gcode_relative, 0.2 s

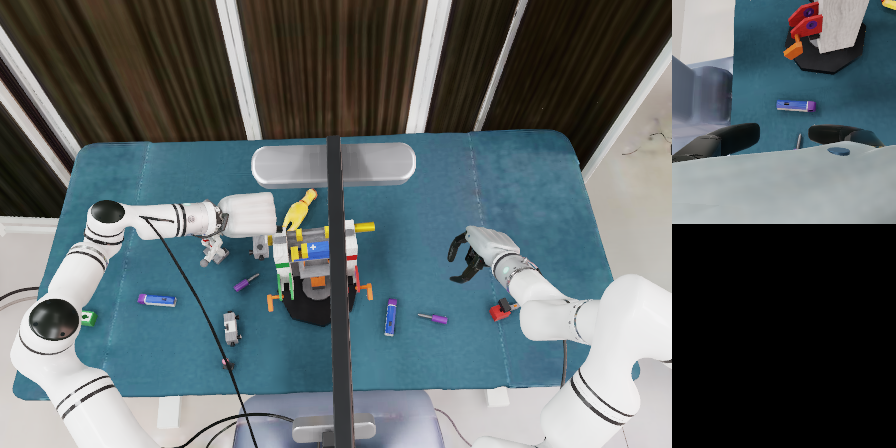R 393 -251 257, -7 64 -76, 98 -8 -16, 39, tips -11 95 124, -26 126 149, -24 69 86, -40 74 74, -55 78 62. L 496 133 270, 26 2 -96, 6 -100 0, 36, tips -12 93 123, 3 126 151, 10 72 83, 28 75 80, 45 79 71. Camera -43 0 1238, 49 -2 -87, -6 -100 -1

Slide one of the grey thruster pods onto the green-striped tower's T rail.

T1 G91 G1 X0.0 Y0.0 Z0.0 A0.0 B0.0 C0.0 S44.4
T2 G91 G1 X0.4 Y-2.8 Z0.0 A0.0 B0.0 C0.0 S0.0
